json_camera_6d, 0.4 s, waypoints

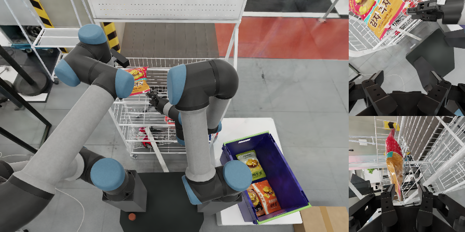R -128 -93 1109, -66 -37 65, 26 71 66, 46. L -254 -103 879, -1 51 86, 75 58 -33, 85. Camera 1024, 2 -49 -87
{"right": {"position": [-0.128, -0.093, 1.109], "rotation": [0.708, -0.601, 0.369, 0.256, 0.707, 0.659], "gripper": 0.046}, "left": {"position": [-0.254, -0.103, 0.879], "rotation": [0.664, -0.641, 0.385, 0.747, 0.578, -0.328], "gripper": 0.085}}

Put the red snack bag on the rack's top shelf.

{"right": {"position": [-0.122, -0.090, 1.102], "rotation": [0.708, -0.602, 0.368, 0.254, 0.704, 0.663], "gripper": 0.047}, "left": {"position": [-0.254, -0.103, 0.880], "rotation": [0.664, -0.641, 0.385, 0.747, 0.578, -0.328], "gripper": 0.085}}
